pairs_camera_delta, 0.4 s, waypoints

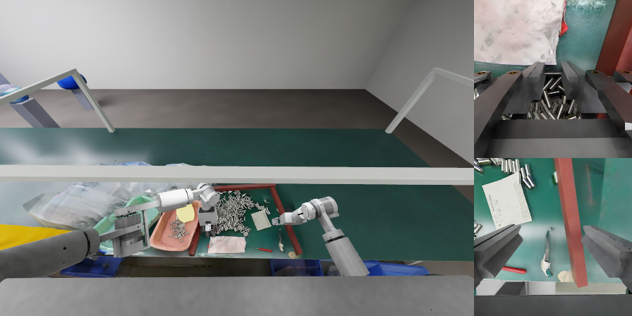R 254 353 873, 0 48 88, 100 -1 0, 74. L -148 434 914, 2 86 51, -100 6 -6, 22. Base. Camera 966, -1 -72 -70

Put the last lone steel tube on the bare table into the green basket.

R: position x=+0 y=+0 z=+0 | L: position x=+7 y=-5 z=-7 rotation rx=+0.1 ry=+0.6 rz=-0.2 grip=-5 | base forward=+0 left=+0 turn_left=+0.0
